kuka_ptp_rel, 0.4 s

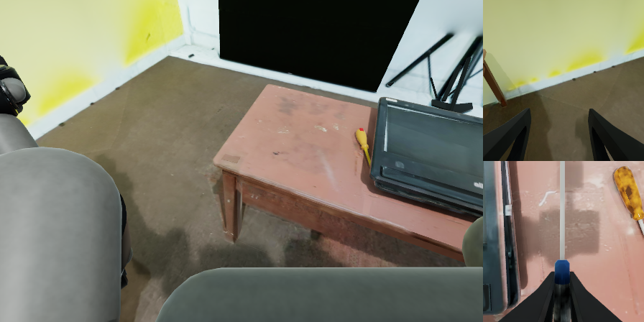R joints 21 69 74 -76 -14 67 -86, 220 -773 136, 44 -24 -87, -49 -87 0, 13. L joints -8 15 46 -125 5 60 -1, 512 580 245, 71 67 -21, 67 -74 -10, 50. Torso joints 258. Base. Camera 63 61 482, 67 -1 -74, 0 -100 1

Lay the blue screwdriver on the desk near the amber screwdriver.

R: PTP_REL {A1 -0.89, A2 -1.52, A3 -0.44, A4 0.08, A5 -0.15, A6 -0.62, A7 2.60}
R: GRIP(0.0)
L: GRIP(49.6)
